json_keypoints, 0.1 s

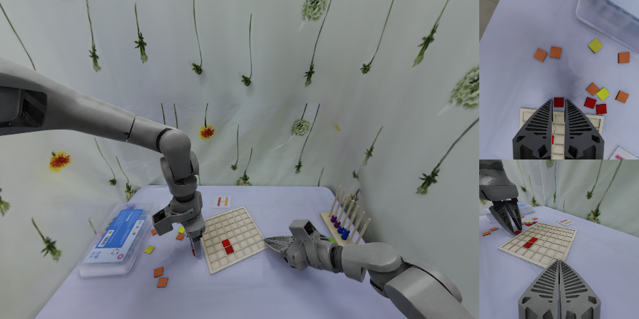R 273 -70 21, 57 60 -57, 73 -69 1, 0. L 254 180 19, 0 0 -100, 87 50 0, 30. Base. Camera -118 25 590, 86 0 -50, 0 -100 -1
{"right": {"points": [205.1, -141.9, 88.7, 266.2, -63.5, 20.8, 280.8, -77.2, 20.9]}, "left": {"points": [253.8, 179.7, 138.5, 275.9, 192.7, 18.6, 232.4, 167.8, 18.4]}, "base": [0.0, 0.0, 0.000]}

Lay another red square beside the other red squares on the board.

{"right": {"points": [204.7, -142.5, 87.0, 265.5, -64.4, 18.3, 280.0, -78.2, 18.4]}, "left": {"points": [253.2, 179.2, 137.0, 275.5, 192.2, 17.0, 231.1, 166.8, 16.9]}, "base": [0.0, 0.1, 0.000]}
